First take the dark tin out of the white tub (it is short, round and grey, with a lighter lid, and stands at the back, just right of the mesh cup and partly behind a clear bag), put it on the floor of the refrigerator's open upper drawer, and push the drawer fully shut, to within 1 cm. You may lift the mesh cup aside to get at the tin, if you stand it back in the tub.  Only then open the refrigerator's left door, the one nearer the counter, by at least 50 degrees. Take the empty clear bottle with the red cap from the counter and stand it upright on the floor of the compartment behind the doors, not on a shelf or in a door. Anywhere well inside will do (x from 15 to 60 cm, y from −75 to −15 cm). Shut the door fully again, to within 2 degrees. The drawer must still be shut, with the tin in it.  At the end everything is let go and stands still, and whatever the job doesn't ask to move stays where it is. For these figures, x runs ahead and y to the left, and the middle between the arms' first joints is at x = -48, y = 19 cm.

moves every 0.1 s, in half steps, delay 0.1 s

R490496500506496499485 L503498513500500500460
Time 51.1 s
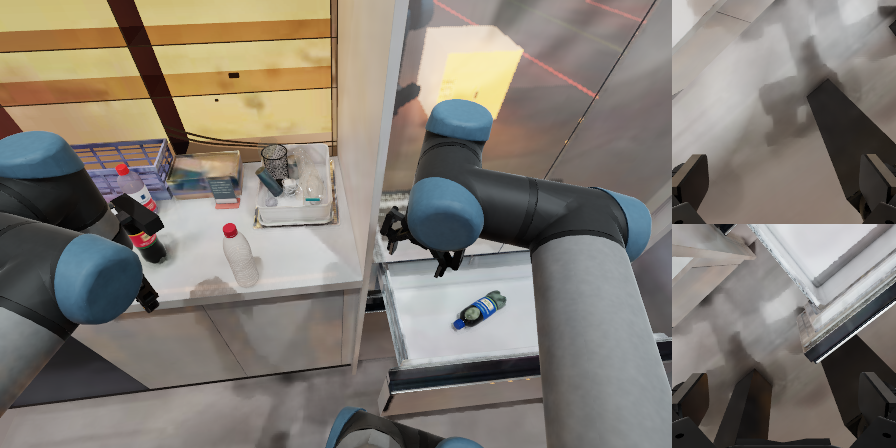C548 R535629340498600496583500444085 L410631323498600495582499443085

R478492499511492496485 L507498526502500498460
R445478498526478493485 L519494562505502497460
R416468498539468490490 L528492594505504495490
R376452495559452484500 L541488638508504493465
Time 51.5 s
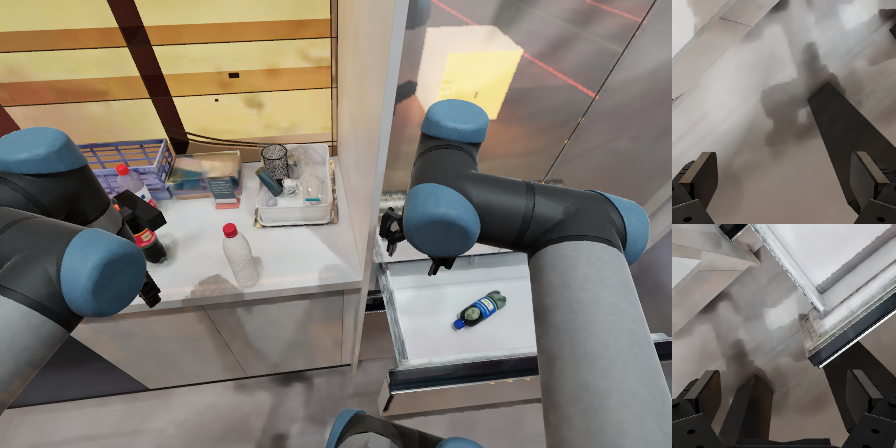C548 R532627340500600503586502448070 L411630327499600497582499442061

R346440495574440479500 L550486673510506492479
R323430494585430478500 L557484697512506490493
R310424491591426477500 L562482712512506490495
R316426490587428478500 L563482719513506488500
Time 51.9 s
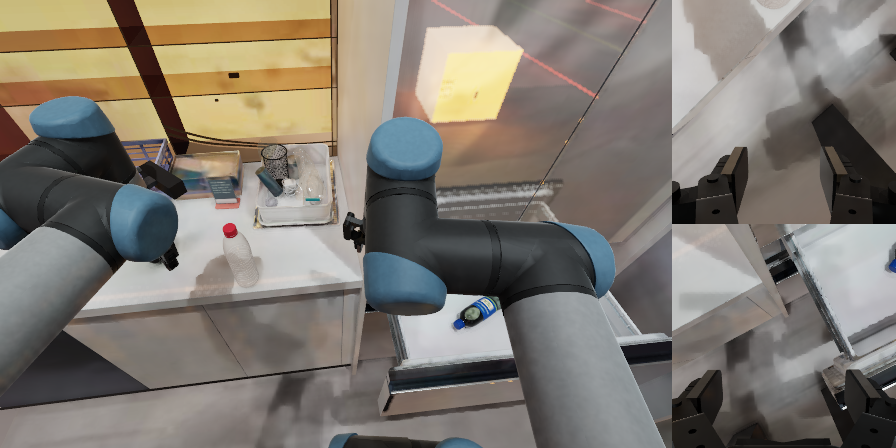C548 R513620340504594534596506473070 L418628348502600501580499440040

R328430489580434481500 L564482723513506488500
R363444488565448486500 L564482723515506489500
R394458489550460488500 L565484725515506489500
R433476489532474493500 L565484725515506489500
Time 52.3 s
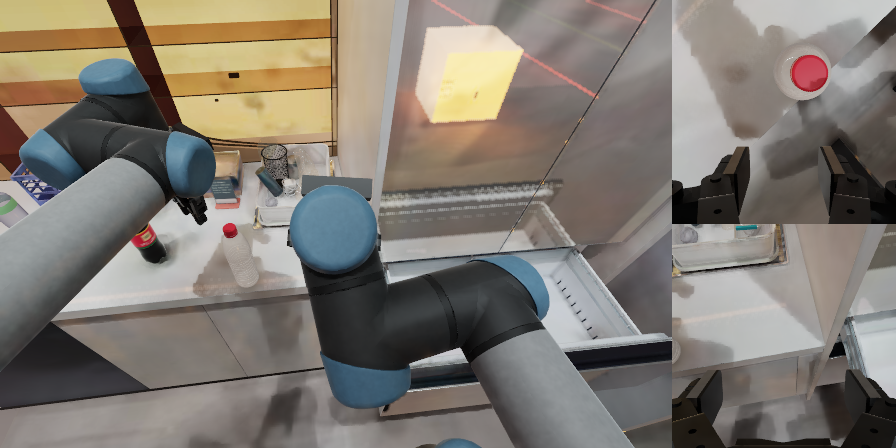C548 R494612340498578562600502500070 L426625375507600507579499438040

R459488493517484496500 L565484725515506489500
R479498495509492498500 L563488725513508488500
R490502498 L563490725513508488500
R497506497 L564508723512508490500
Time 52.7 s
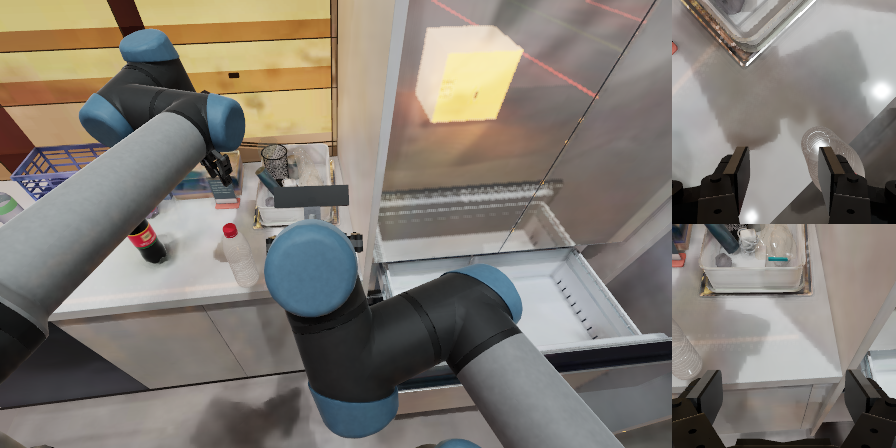C548 R489609339495573568600501507070 L434623402512598513577499436040

R498506498 L564524721512506490500
R498506498 L563550715512506490500
R500504498 L562574710512506490500
L561600700510504492500
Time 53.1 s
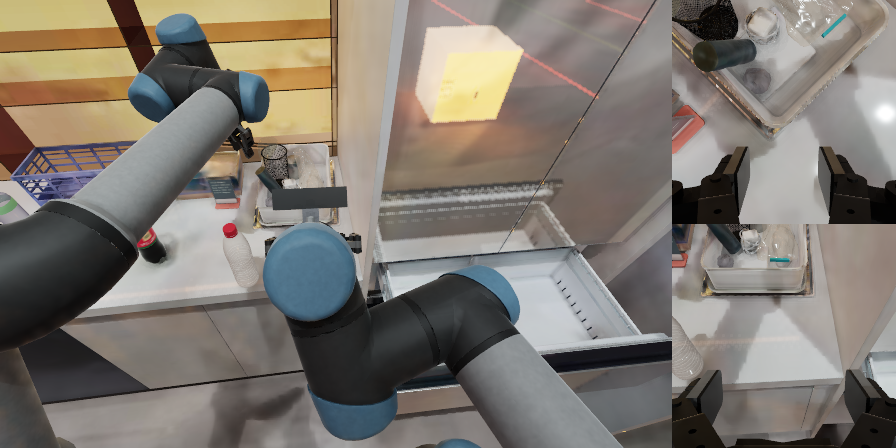C548 R489610339495573568600500507070 L442625428516597517575499434040

L558618691510504492500
L553622671508504493500
L546622653507504495500
L535600620505502495500
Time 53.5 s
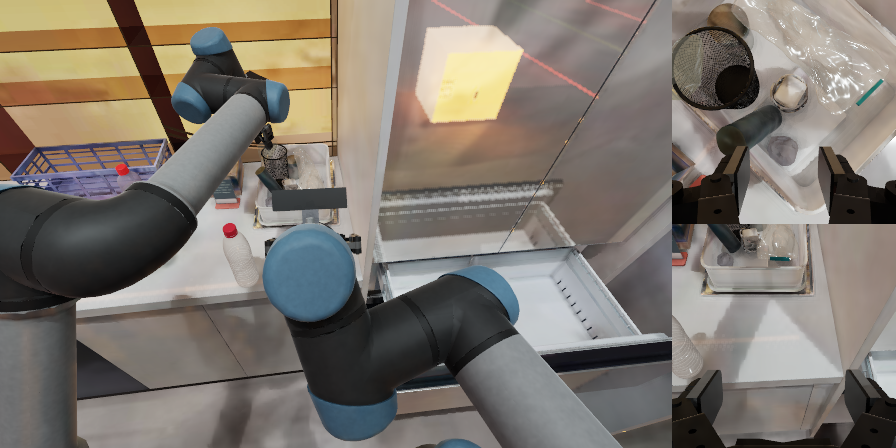C548 R489610339495573568600500507070 L449638450520596521574500432040

L527582592
L516556559
L509536535
L502522519
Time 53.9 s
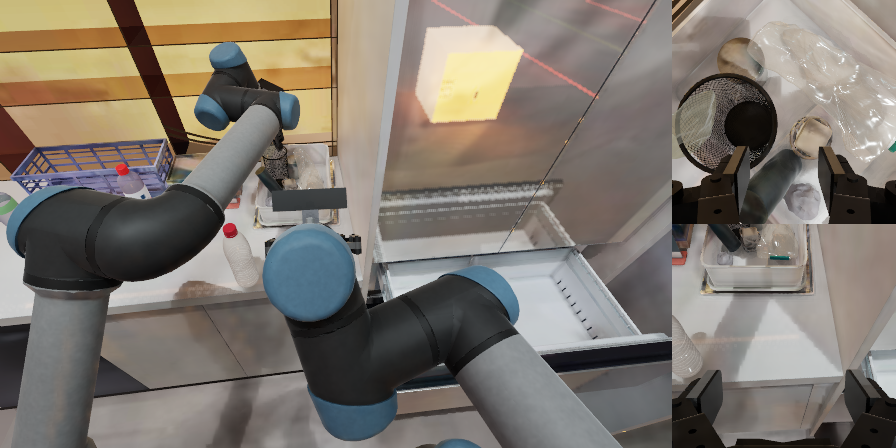C548 R489610339495573568600500507070 L453647461521595523573500432040

L500514510
L497510503
L498506500
L497502497
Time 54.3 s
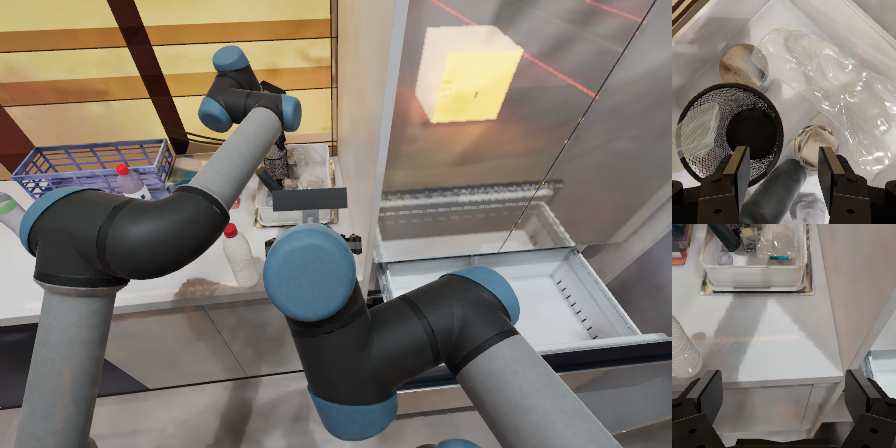C548 R489610339495573568600500507070 L453648462521595523573500432040

L497498495
L499498496
L499498496
L500496498
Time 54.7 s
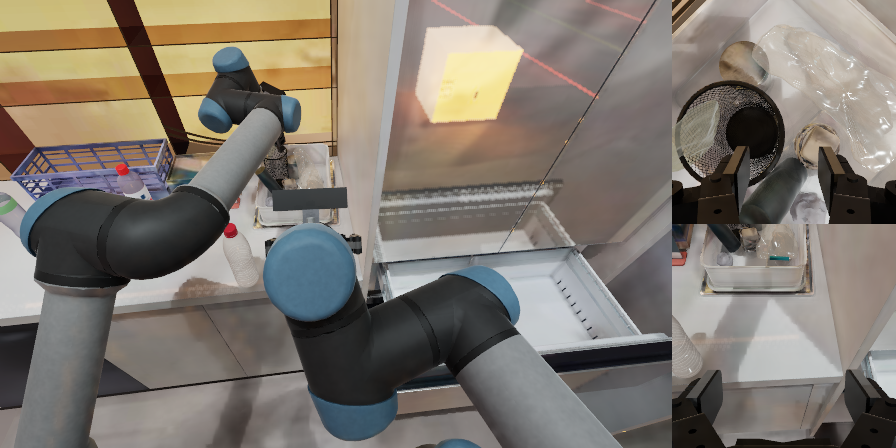C548 R489610339495573568600500507070 L452649462521595522573499432040

L500492498
L500492500
L500492500
L500494500
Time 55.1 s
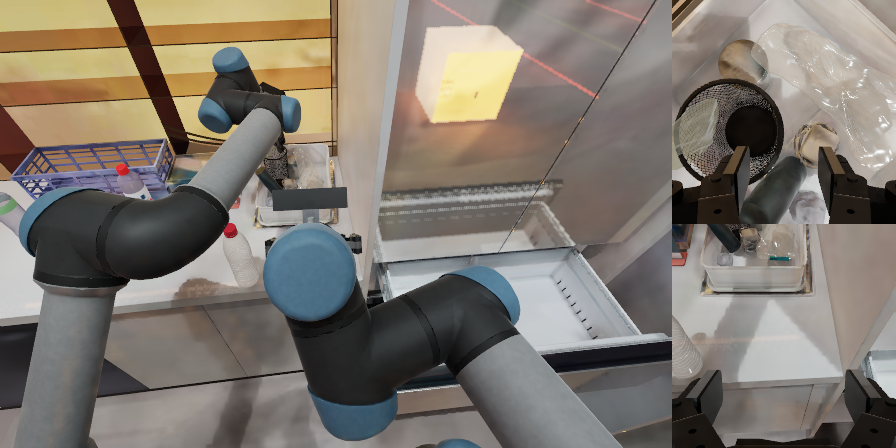C548 R489610339495573568600500507070 L452649462521595522573499432040

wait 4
L503512505
L504524509
L509552516
L515580524
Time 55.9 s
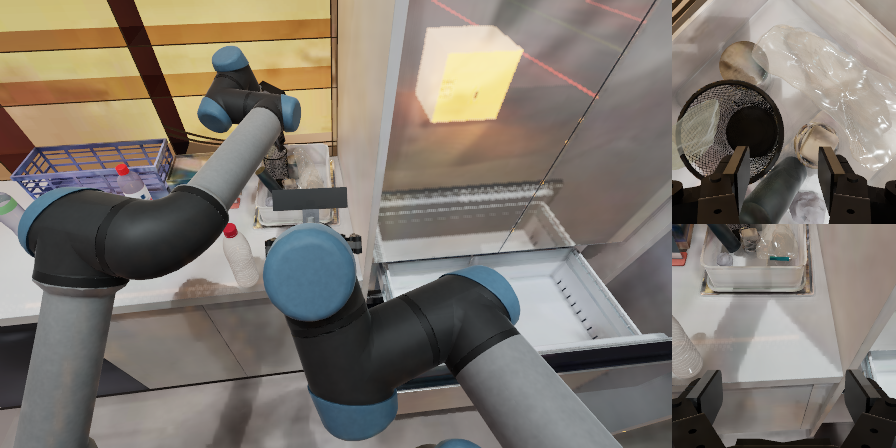C548 R489610339495573568600500507070 L453649462521595523573500432040

L517592524
L520596523
L518588518
L519580516
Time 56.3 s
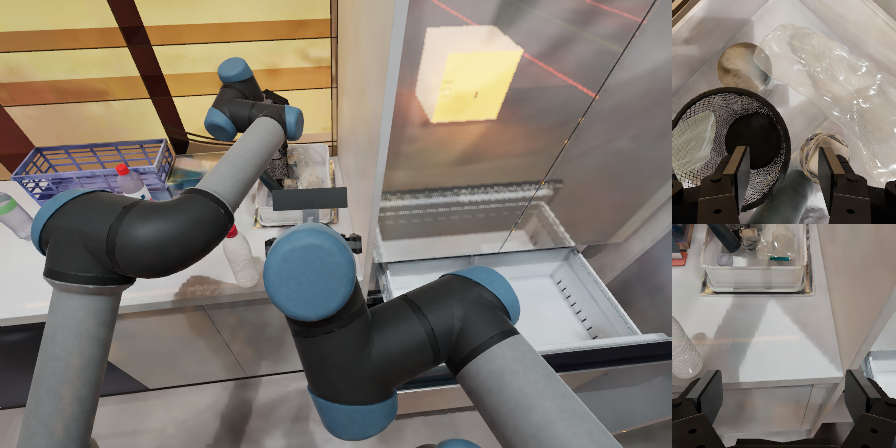C548 R489610339495573568600500507070 L454658465522595523573500432040

L516568512
L514558509
L511546506
L510536502
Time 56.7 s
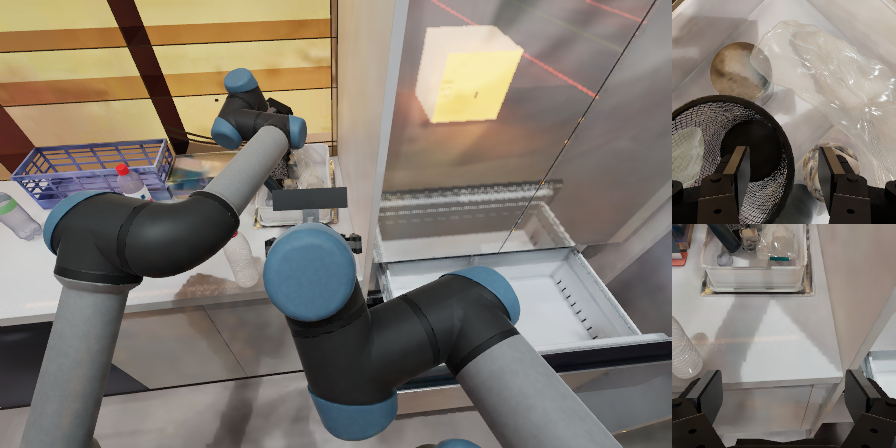C548 R489610339495573568600500507070 L455663467522595523574500432040

L508528502
L508522500
L506520499
L506518499
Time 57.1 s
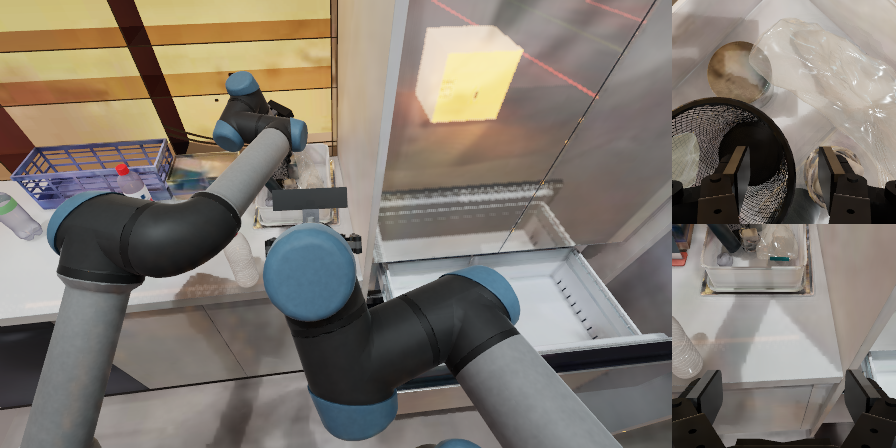C548 R489610339495573568600500507070 L455665467522595523574500432040

L506516499
L504512499
L502508498
hold
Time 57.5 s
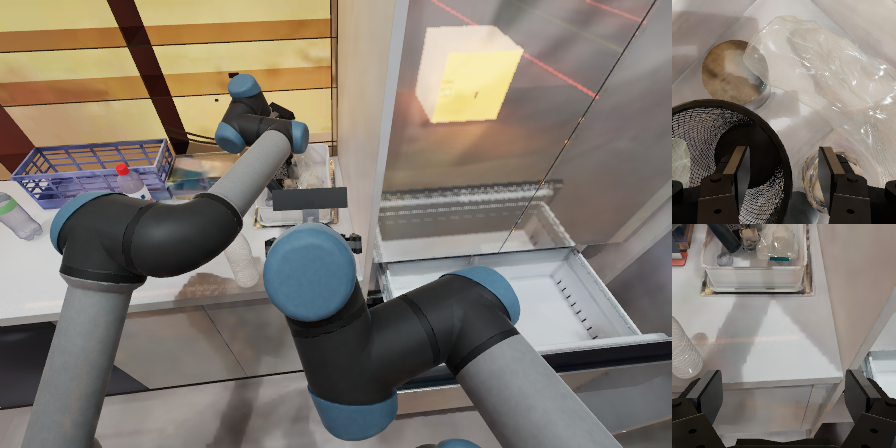C548 R489610339495573568600500507070 L456667467521595523573500432040

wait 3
L500496500
L500496500
L500496500
L500496500
L500496500
L500496502
L500496502500502500460
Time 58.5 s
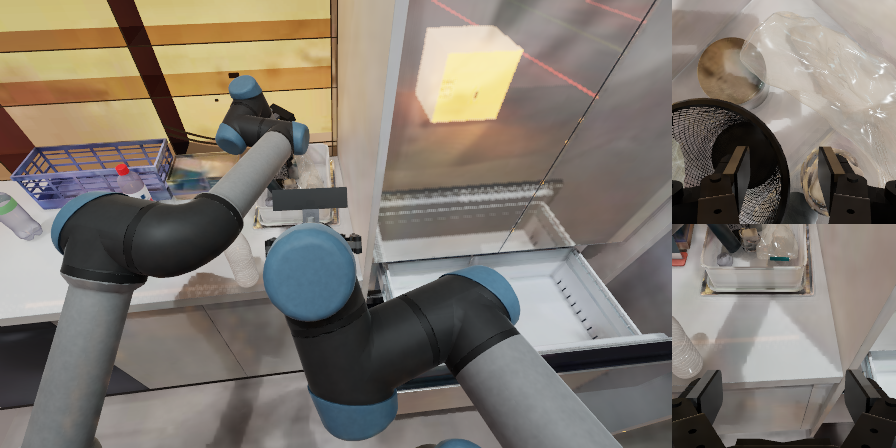C548 R489610339495573568600500507070 L456668467521595522573499432040

L500496502500502500460
L500496500500502500460
hold
L498500500500500500470
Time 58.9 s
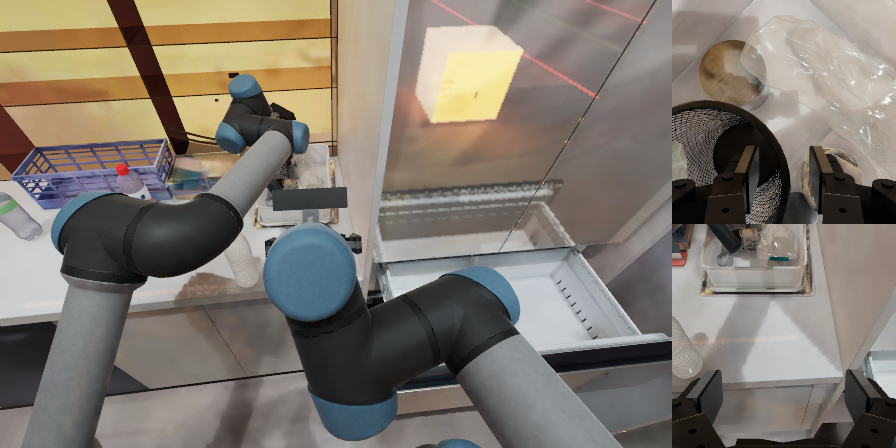C548 R489610339495573568600500507070 L456667467521595522573500432016

L498502500500500500484
L498502500500500500493
L498502500500500500493
L498502500500500500493
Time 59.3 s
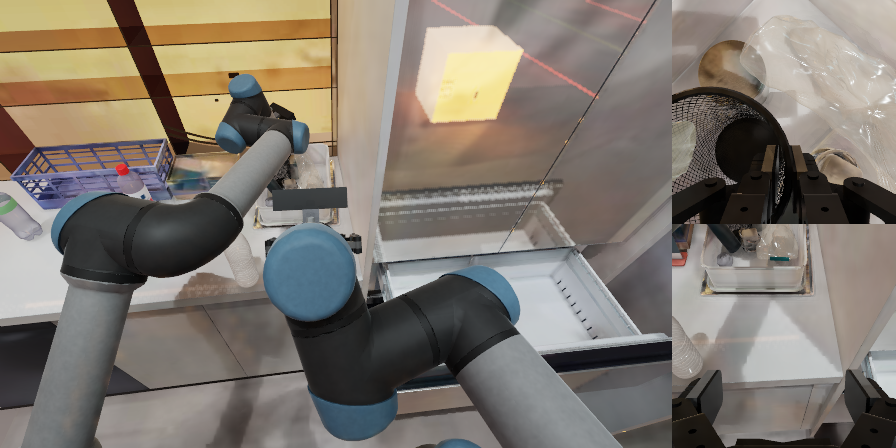C548 R489610339495573568600500507070 L456667467522595522573500431008

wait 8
L500488500
L500474500
L498448500
L498424498
L495382493
L492346488
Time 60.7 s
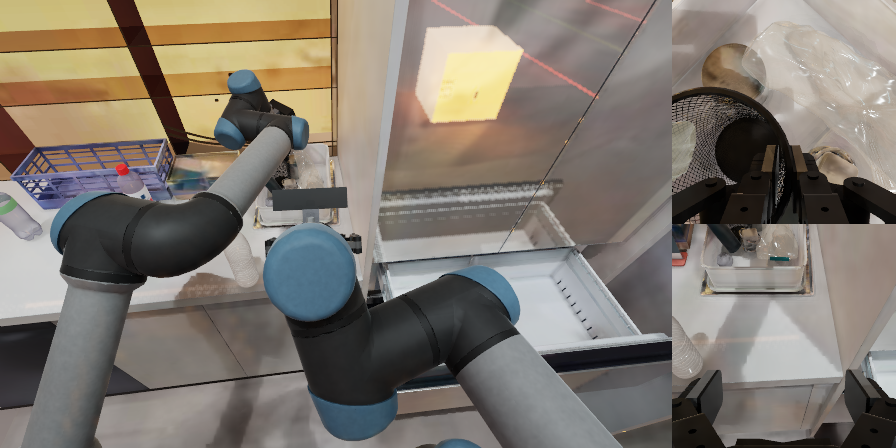C548 R489610339495573568600500507070 L456662467521595522573499431008

L482310478
L474286470
L446286447
L419294429
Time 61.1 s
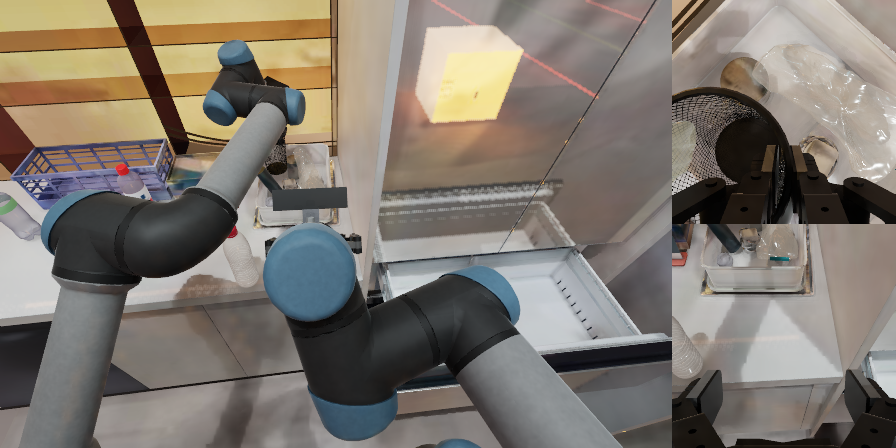C548 R489610339495573568600500507070 L454640464521595522573499431008

R493502513498504500500 L388320406
R488504526498508500500 L363346388
R470506563496518499500 L345368376
R454508596496526499500 L335384367
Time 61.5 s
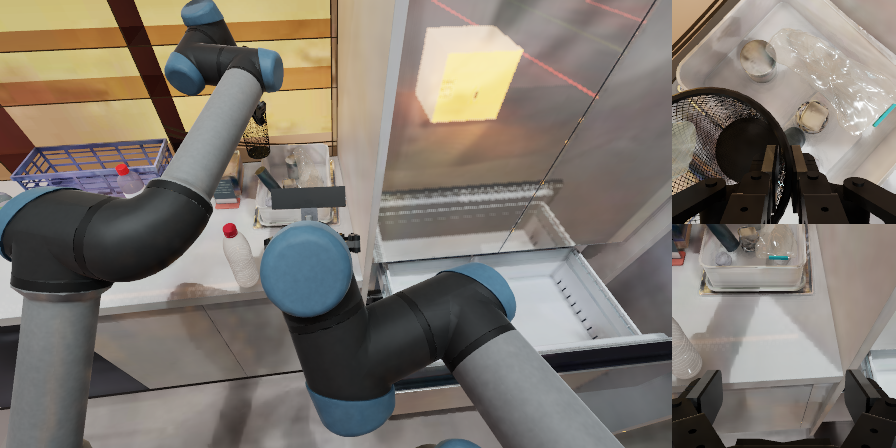C548 R488611341496574567600500505070 L440620453521595522573499431008

R435512637494538501500 L328396362
R420516671494546501500 L327406356502498500493
R409520693491552502500 L326416349502496500493
R404522706491556502500 L330426344
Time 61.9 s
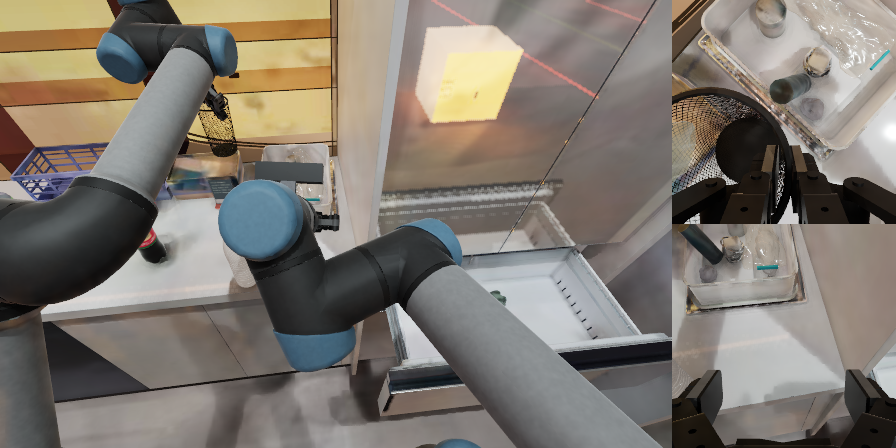C548 R481612357507576565599500489070 L420608437521595522573500432008

R404528714493554503500 L331438336500492500493
R407532717494552501500 L334448331500492500493
R415538721496548501500 L337458327500490500493
R420542724496544499500 L338466323500490500493
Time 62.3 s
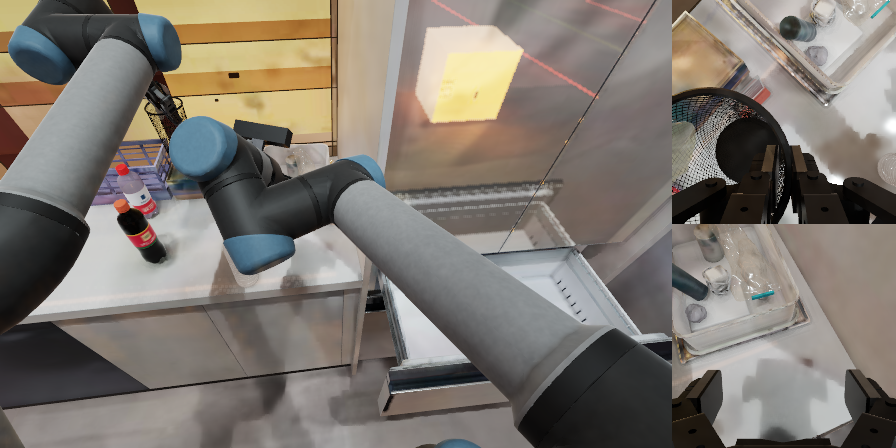C548 R470615383520578559595500467070 L399601418521595523575500434008

R428546726498538500500 L352472332500490500493
R434550727500534500500 L362476343502490500493
R440552728500532500500 L393482374502492500493
R444554729502530498500 L417484402502494500493
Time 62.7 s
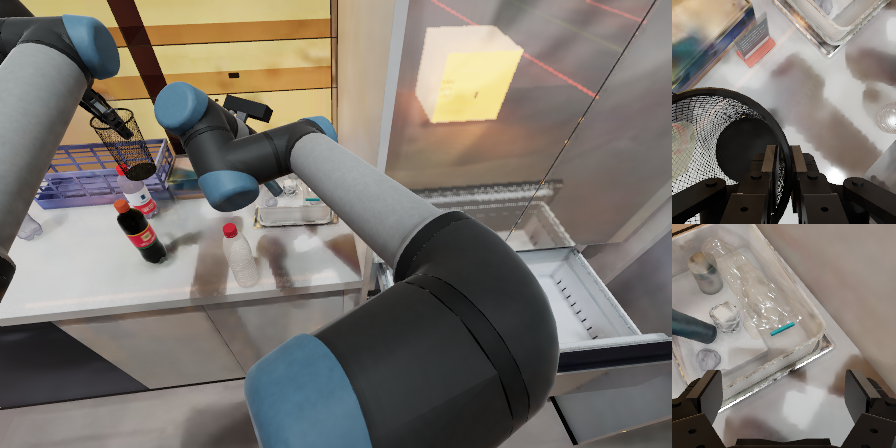C548 R460621410529579555588500453070 L382598398520595524578500437008

R450564729502528498500 L446488437
R454572727502526498500 L467492462
R464592719502522498500 L484494480
R472608713502520500500 L492496490
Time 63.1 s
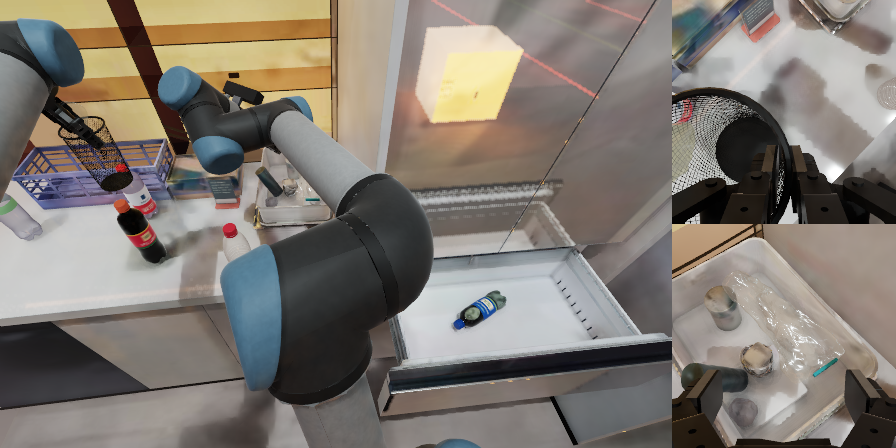C548 R453628437536578552583500444070 L376597391519595525579500438008

R483632697500514500500 L497496495
R492650687500510500500 L499496496
R500652666500506500500 L498496498
R504650648
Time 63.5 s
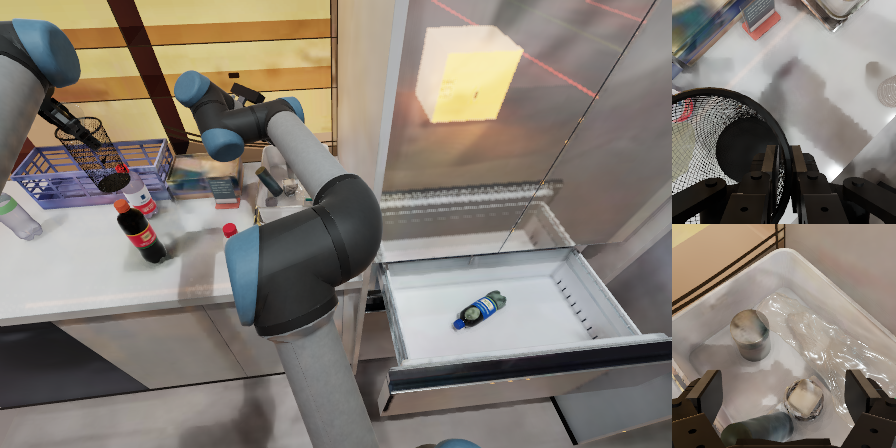C548 R451644460538578550579500439070 L375597391519595525579500438008

R508622614
R509598588
R508564557
R507540534
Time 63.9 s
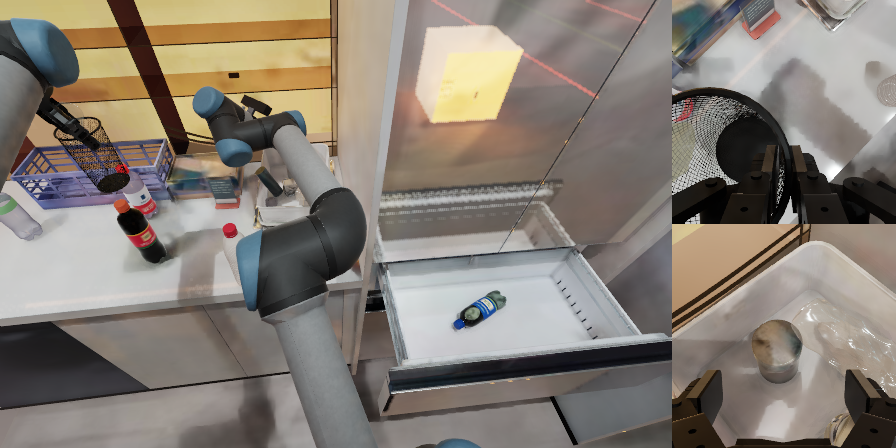C548 R451658473539578550579500439070 L375597390519595525579500438008

R506522520
R506512511
R507506508
R507504506
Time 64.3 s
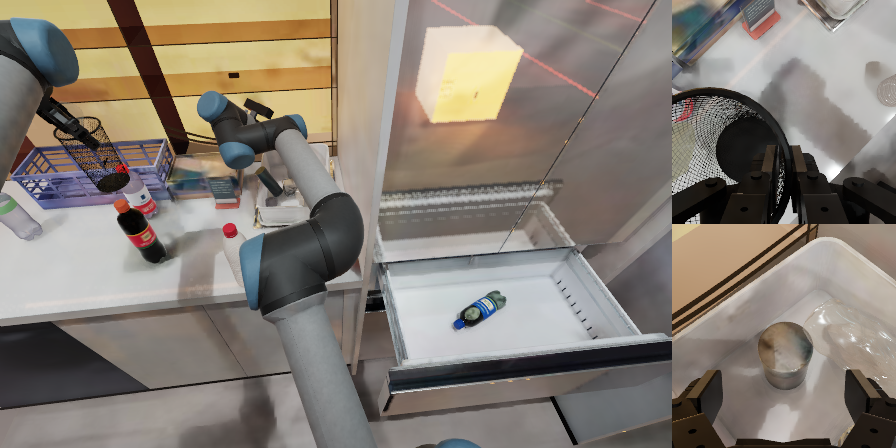C548 R451660475539578550579500439070 L375597390519595525579500438008

R505502503
R504500501
hold
hold
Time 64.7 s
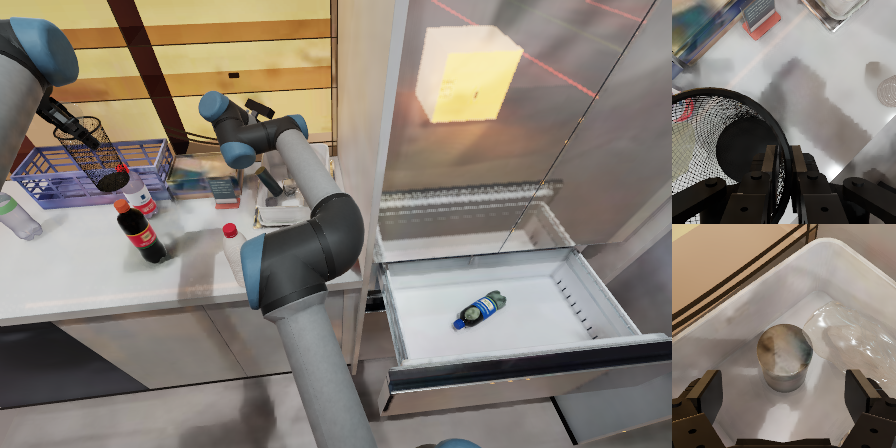C548 R452661476539578550579500439070 L375597390519595525579500438008

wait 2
R503510503
R507520508
R518548522498500502500
R527576535
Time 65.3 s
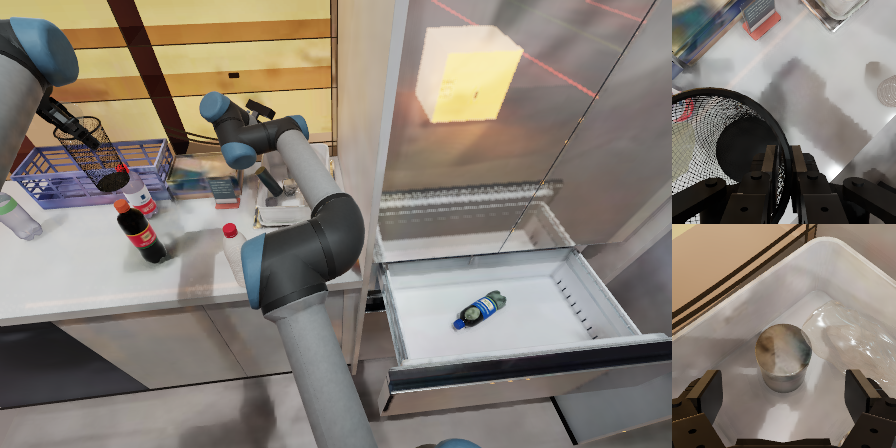C548 R452662476539578549579500439070 L375597390519595525579500438008

R534594542
R537604547
R533596544
R530586541
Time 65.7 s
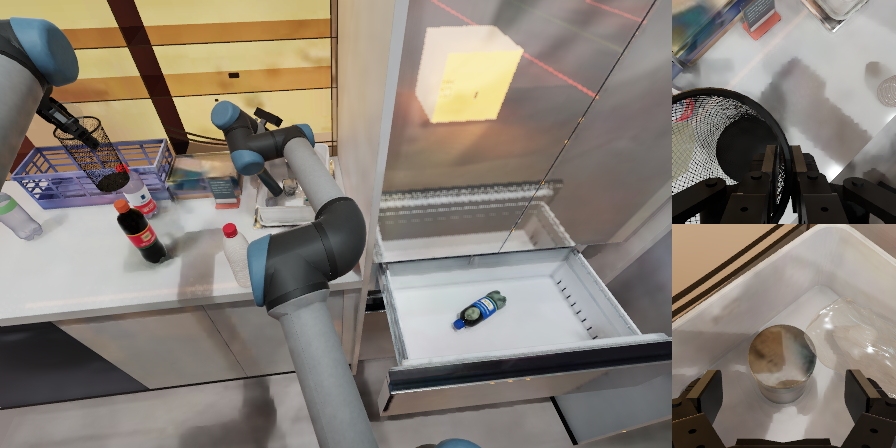C548 R456673481538579548579499439070 L375597390519595525579500438008

R527572537
R522562531
R519550527
R516542522
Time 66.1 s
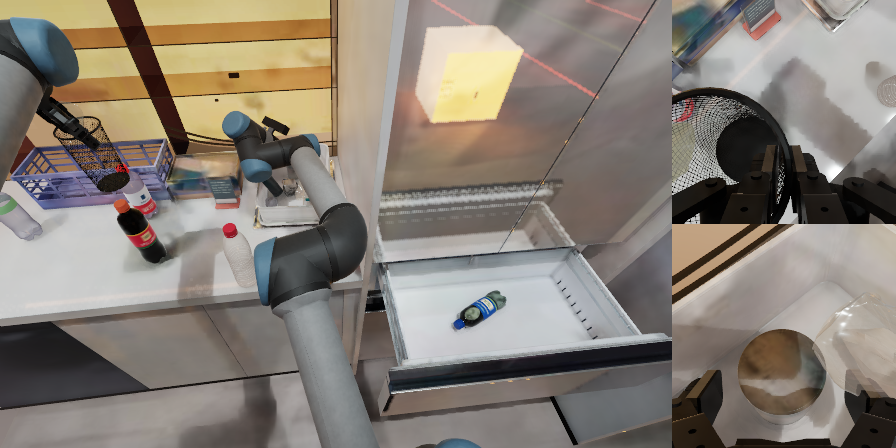C548 R459682485538579548579499439070 L375597390519595525579500438008

R511528515
R506518510
R503510507
R501506504
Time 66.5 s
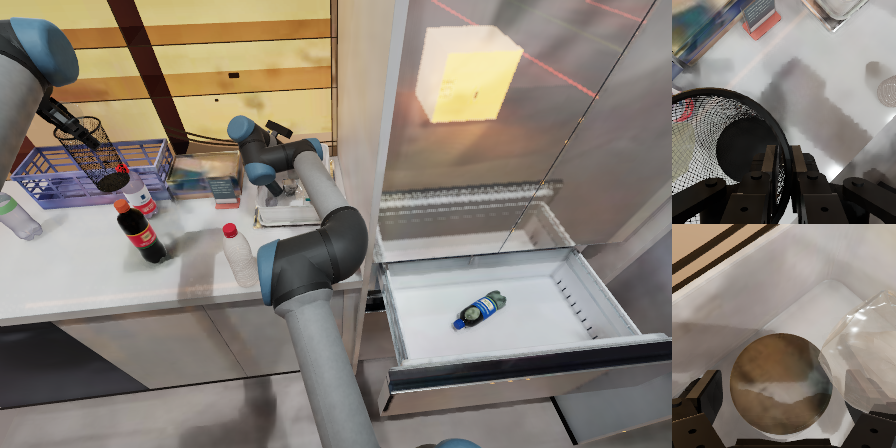C548 R461685487538579548579499439070 L375597391519595525579500438008

R499504504
hold
hold
hold
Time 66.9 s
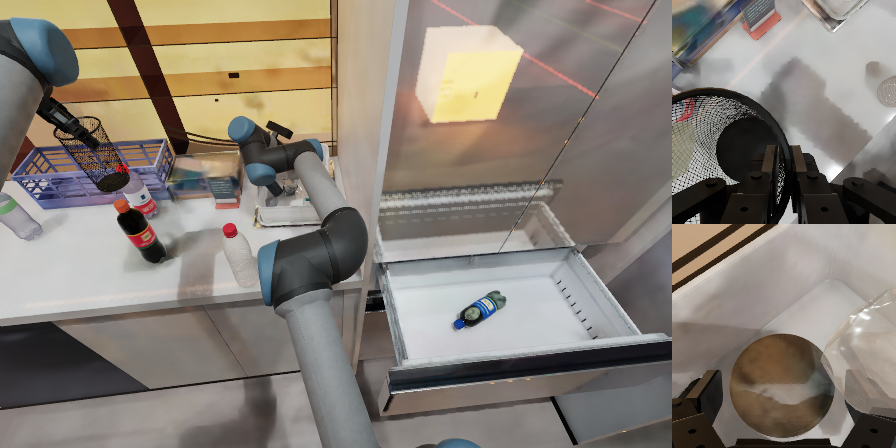C548 R461685487538579548579499439070 L375597391519595525579500438008

hold
hold
hold
R500498498500500500460
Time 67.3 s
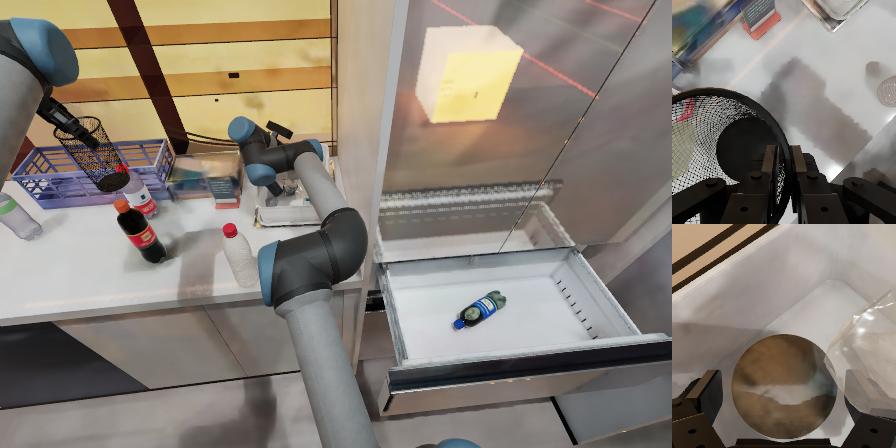C548 R461686487538579549579500439070 L375597391519595525579500438008

R500498498500500500460
R500498498500500500460
hold
R500494500500500500460
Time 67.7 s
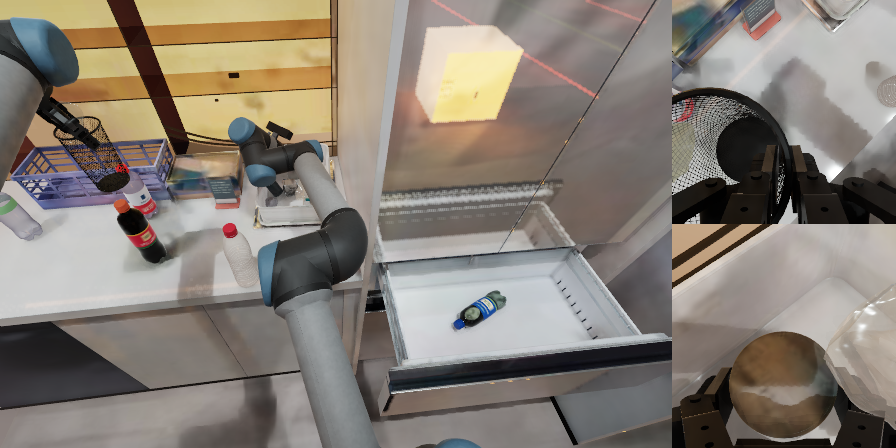C548 R461686487538579548579499439051 L375597391519595525579500438008

R500492500500500500460
R500494500500500500460
R500494500500500500460
R500494502
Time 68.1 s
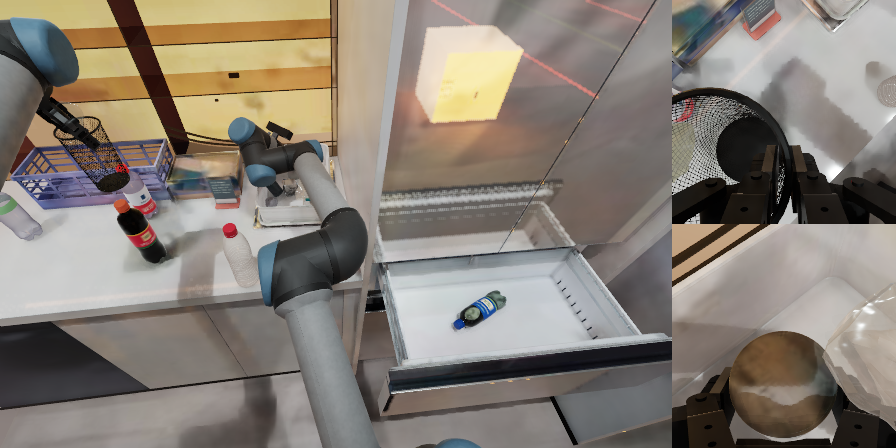C548 R461686487538579548579499439051 L375597391519595525579500438008

R500494502
R500496502
hold
hold
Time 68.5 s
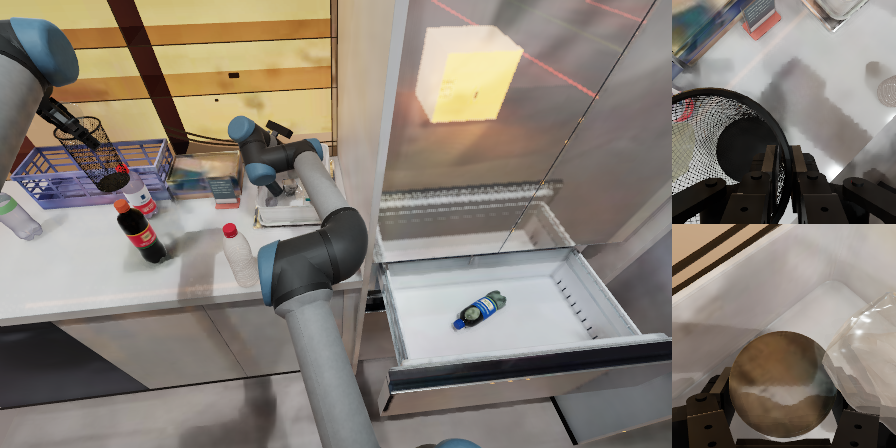C548 R461685487538579549579500439051 L375597391519595525579500438008

R500506500
R500506498
R500508498
R500508498
R500506500
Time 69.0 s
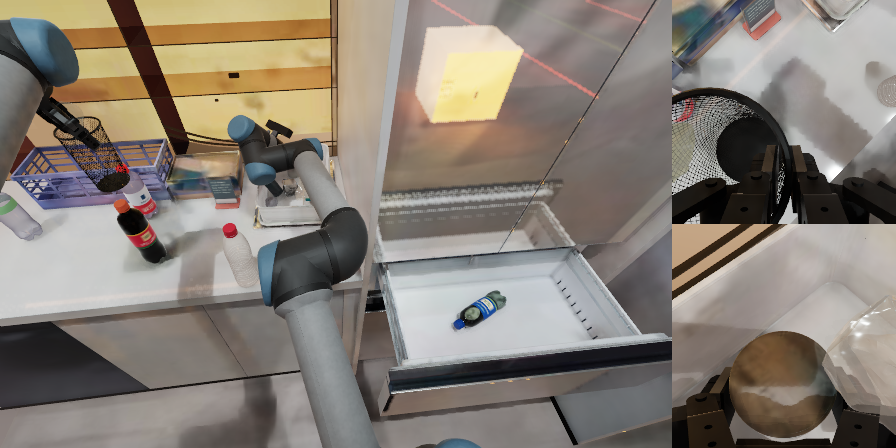C548 R461685487538579548579499439051 L375597390519595525579500438008

R500504500
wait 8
R495486495
R490472488
R481444475
R471418465
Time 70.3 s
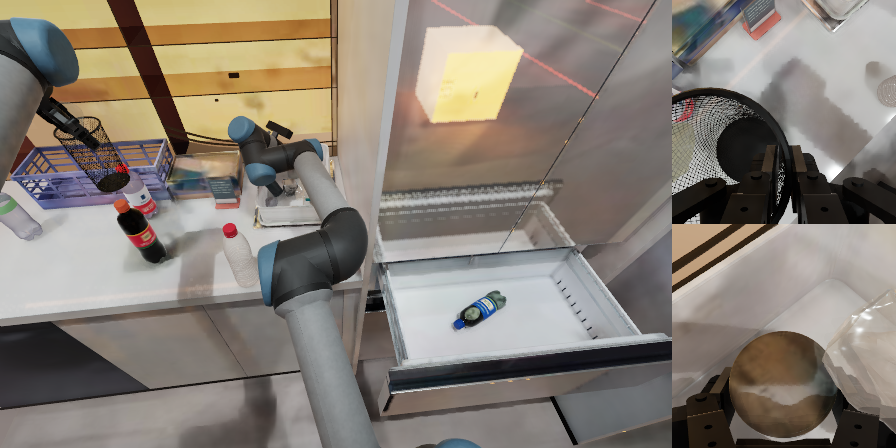C548 R460685487538579548579499438051 L375597390519595525579500438008

R455380445
R444350430
R441324403500496500490
R445306379502494500490
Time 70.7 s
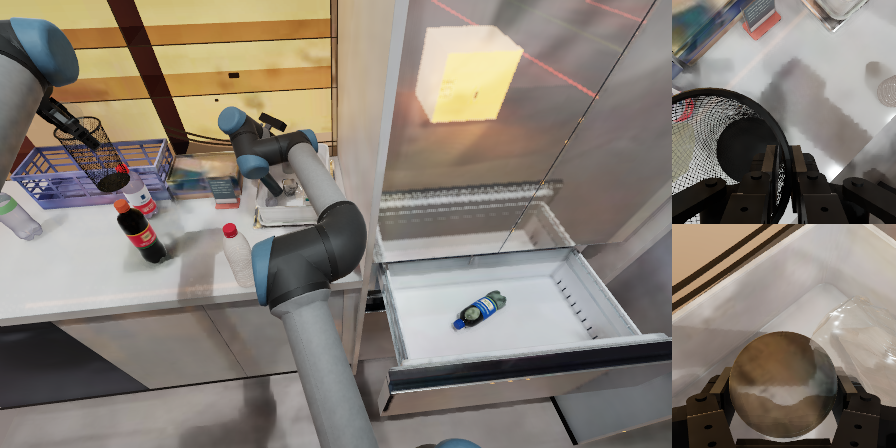C548 R455671480538579548579499438051 L375597390519595525579500438008

R460302354502488500490
R475304333502486500490
R492316312500482502490
R503326298500480502490
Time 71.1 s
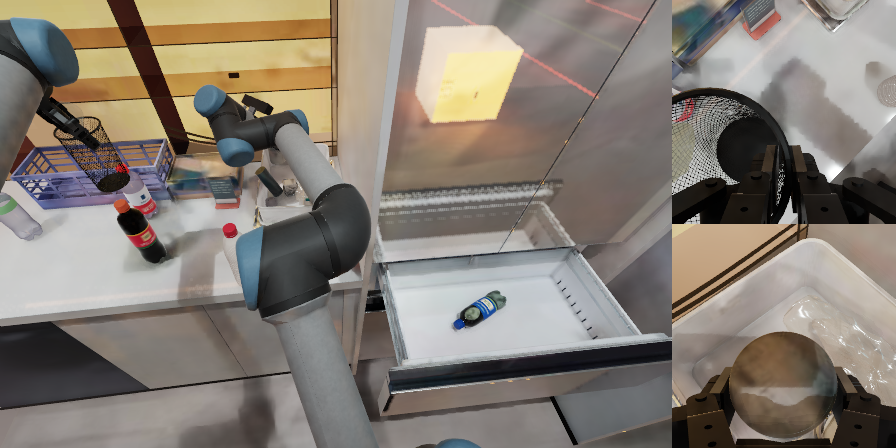C548 R451649464536579550581499442051 L375597390519595525579500438008

R517348283500480502490
R530368271498480502490
R542394261498480502490 L510502508
R552416255497480503490 L520504519
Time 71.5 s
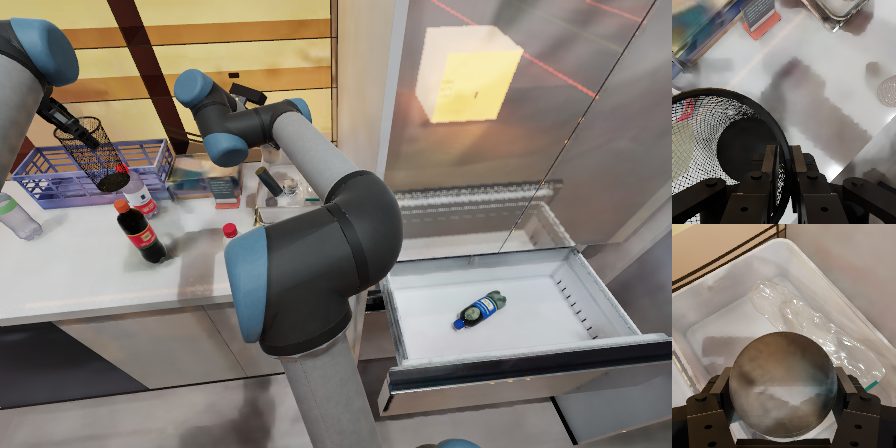C548 R454632439532579552586499449051 L375597391519595525579500438008

R559434251497482503490 L547510545
R564446248495482503490 L572514571
R575458250495478503490 L604518605
R583468252495474503490 L629522629
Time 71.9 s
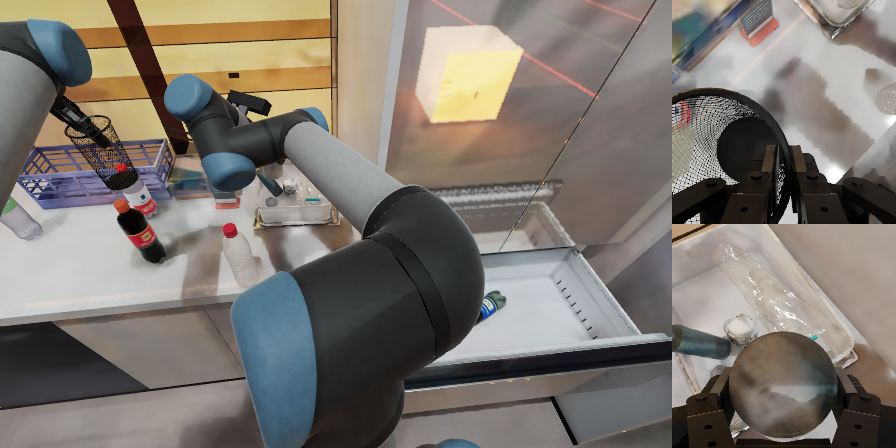C548 R461624410527581553589499455051 L381598396519595524579500438008

R602484260497462503490 L648526647500498500493
R617498268498454502490 L660528656
R638518282498442502490 L665528661
R653534296500432500490 L669530664
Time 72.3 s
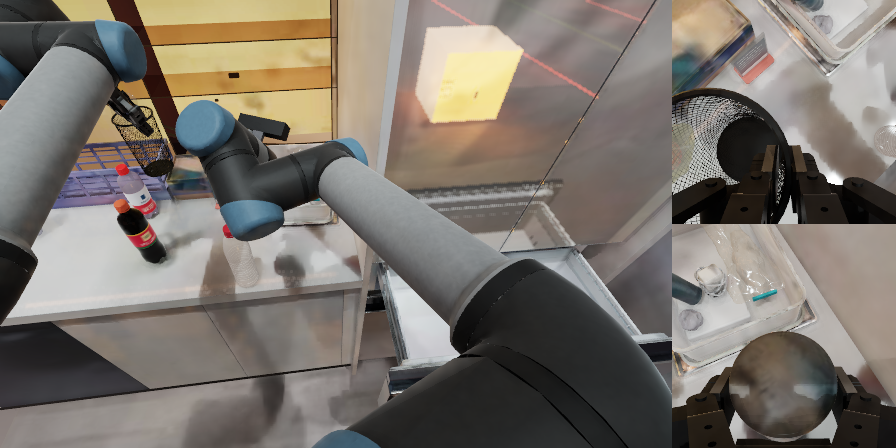C548 R473622382517582555595500470051 L398602414519595524579500439008

R666550313500424500490 L671530664
R673560327502418500490 L671532664
R667570354504416501490 L669544662
R660576379504416501490 L668556658
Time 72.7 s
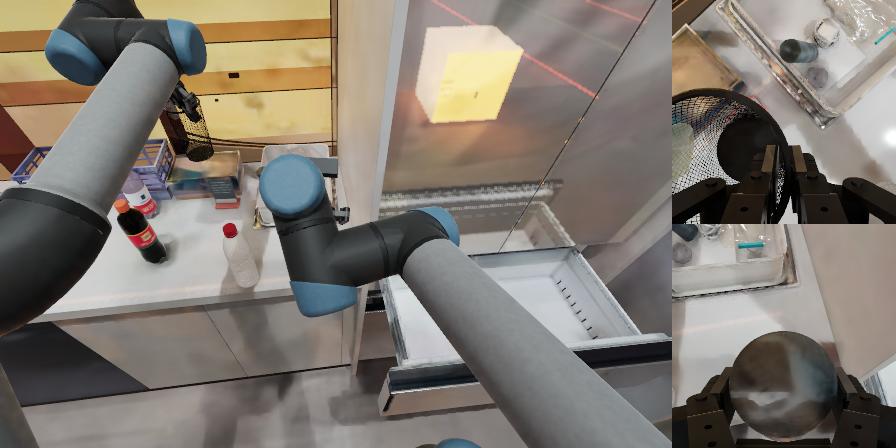C548 R494627360499583556600500501051 L418605433519595524579500439008

R644580411506420501490 L664578649500506500493
R631582435506424501490 L661596642500508500493
R620584459507428504490 L652620630500512500493
R614584474507430504490 L644638620500514500493
